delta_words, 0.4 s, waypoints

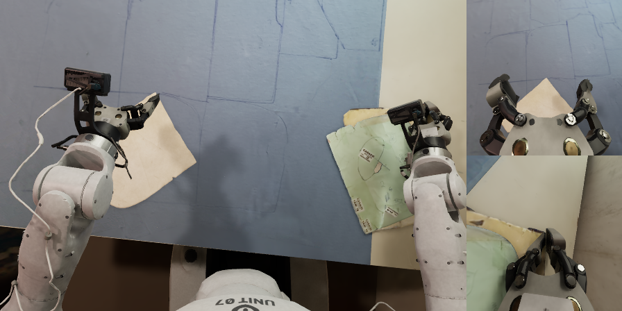R 439 851 148, 22 51 83, 73 -65 21, 0. L -249 684 157, 12 59 80, 99 0 -14, 120. Camera 865, -4 100 4, 100 4 0

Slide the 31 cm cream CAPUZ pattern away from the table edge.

R left 15 down 3 near 14 tipaway 0
